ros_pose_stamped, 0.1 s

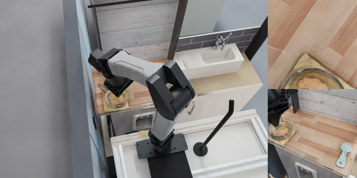R 232 143 78, 24 -23 -94, -82 -57 -7, 31. Camera -252 167 903, 51 -11 -85, -19 -98 1
pose: {position: {x: 0.2317, y: 0.1429, z: 0.0778}, orientation: {x: 0.870, y: -0.462, z: 0.164, w: 0.048}}
gripper: {position: 0.0308}

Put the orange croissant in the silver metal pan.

pose: {position: {x: 0.1911, y: 0.1451, z: 0.1348}, orientation: {x: 0.880, y: -0.462, z: 0.096, w: 0.053}}
gripper: {position: 0.0615}
